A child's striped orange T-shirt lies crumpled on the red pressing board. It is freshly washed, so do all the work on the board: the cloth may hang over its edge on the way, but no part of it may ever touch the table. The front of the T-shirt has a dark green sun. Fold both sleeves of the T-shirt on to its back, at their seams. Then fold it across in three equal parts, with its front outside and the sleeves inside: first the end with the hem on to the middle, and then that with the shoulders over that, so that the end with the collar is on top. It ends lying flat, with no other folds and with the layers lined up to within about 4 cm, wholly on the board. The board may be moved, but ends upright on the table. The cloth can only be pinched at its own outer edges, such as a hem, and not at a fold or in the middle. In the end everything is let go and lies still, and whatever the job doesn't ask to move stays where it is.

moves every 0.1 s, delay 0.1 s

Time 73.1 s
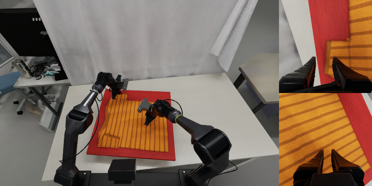C551 R506689361474587541550475583016 L463688406525591533477539411035

R501513498 L504513508
R501511497 L503511508
R501510497 L503508508
R501510498 L503507508
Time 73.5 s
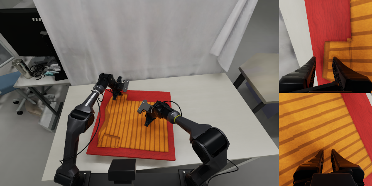C551 R506692361474587541550475583016 L463692406524592532477537410035

R501508498 L503508506501500499493
R501506497 L502508505501500499493
R501505497 L502508503501501499486
R501506497 L502507501501501499489
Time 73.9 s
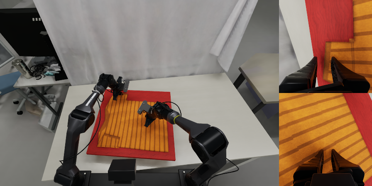C551 R506694361474587541550475583016 L463693407524591532477538410023

R501506497 L502507500501501499490
R501505497 L502503500501501499495
R501504497 L502501500501501499484
R501504497 L503500501501501499486
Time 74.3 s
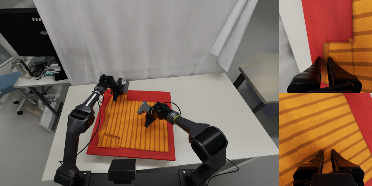C551 R506694361474587541550475583016 L463695406524592532477537410012

R501504497 L503500501501501499489
R501503497 L503500502501500499489
R501503497 L503500502501500499489
R501503497 L502500502
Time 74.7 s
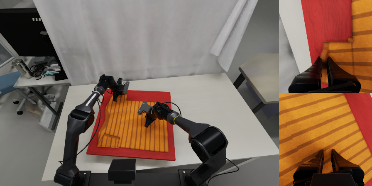C551 R506695361474587542550475583016 L463695406524592532477538410012

R501503498 L502500501
R501502498
R501502498
R501502498
